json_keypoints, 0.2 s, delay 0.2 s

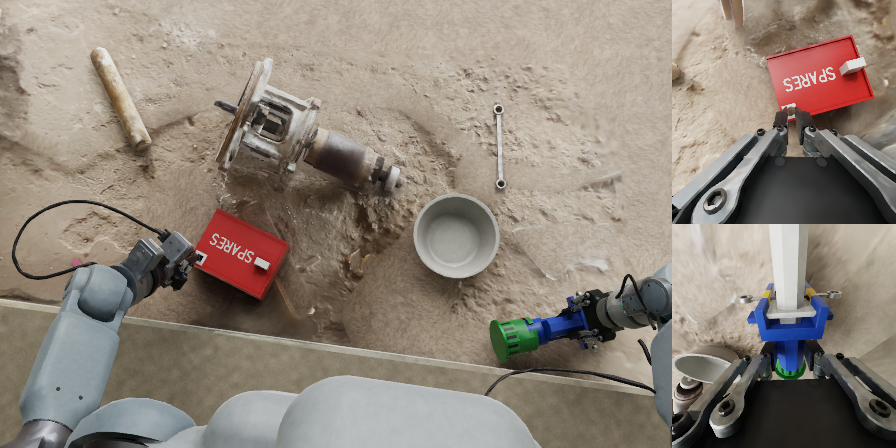R 273 -363 91, -16 35 -92, -94 -34 3, 34. L 310 346 95, 41 -28 -87, -56 -83 0, 10. Camera 100 44 1551, 21 3 -98, 14 -99 0
{"right": {"points": [292.1, -405.0, 202.1, 298.5, -353.7, 90.5, 247.7, -372.4, 92.1]}, "left": {"points": [261.3, 380.4, 199.0, 301.7, 333.7, 95.0, 318.9, 358.8, 94.9]}}

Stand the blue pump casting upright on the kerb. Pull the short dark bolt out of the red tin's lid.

{"right": {"points": [315.5, -375.9, 245.0, 311.4, -352.0, 127.0, 295.0, -363.6, 126.9]}, "left": {"points": [235.2, 352.1, 266.2, 262.4, 297.3, 162.5, 278.6, 309.1, 162.4]}}
